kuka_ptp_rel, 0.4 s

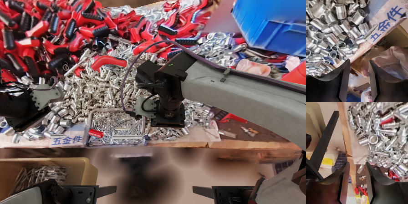R joints 48 108 89 -71 -2 -40, 229 -71 147, -3 2 -100, 100 -3 -3, 28. L joints 20 74 59 -59 6 73, 234 401 171, 28 -1 -96, -77 -60 -22, 33. Camera 57 3 598, 49 1 -87, 0 -100 -1

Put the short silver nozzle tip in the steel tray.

R: PTP_REL {A1 -8.29, A2 -7.68, A3 -6.02, A4 -1.78, A5 -0.28, A6 -8.14}
L: PTP_REL {A1 1.48, A2 -0.18, A3 -9.36, A4 8.11, A5 -1.20, A6 12.35}
L: GRIP(32.8)
